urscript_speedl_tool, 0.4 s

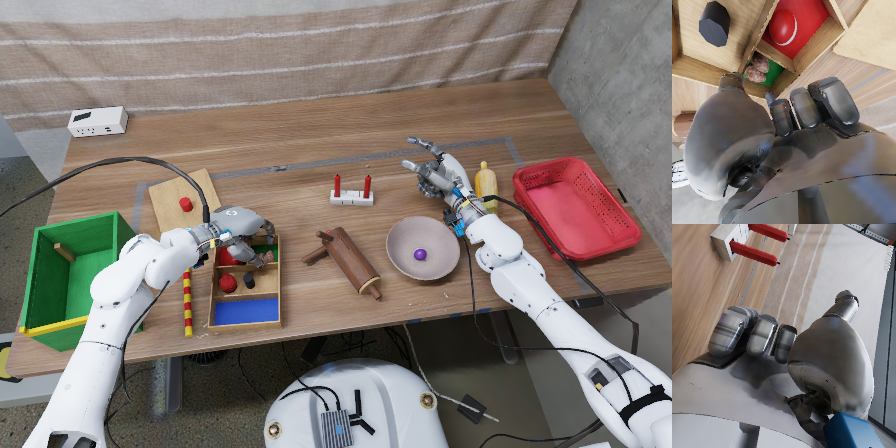R 155 686 620, -97 -6 25, -22 -35 -91, 95, tips -63 -111 233, -62 -224 231, -20 -142 134, 1 -143 131, 21 -149 124. L -159 803 444, 13 99 -2, 17 0 99, 43, tips -68 139 220, -68 192 220, -32 149 122, -11 150 120, 9 156 113. Camera 850, 0 84 54, 100 0 0

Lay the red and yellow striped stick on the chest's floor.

speedl(in_tool([0.000, 0.000, 0.000, 0.00, 0.00, 0.00]), a=5) # right
rq_move(0) # right
set_thumb([0.000, 0.000, 0.000]) # right
set_index([0.000, 0.000, 0.000]) # right
set_middle([0.000, 0.000, 0.000]) # right
set_ring([0.000, 0.000, 0.000]) # right
set_little([0.000, 0.000, 0.000]) # right
speedl(in_tool([-0.012, -0.001, -0.040, 0.00, 0.00, 0.01]), a=5) # left
rq_move(132) # left
set_thumb([0.000, 0.000, 0.000]) # left
set_index([0.000, 0.000, 0.000]) # left
set_middle([0.000, 0.000, 0.000]) # left
set_ring([0.000, 0.000, 0.000]) # left
set_little([0.000, 0.000, 0.000]) # left
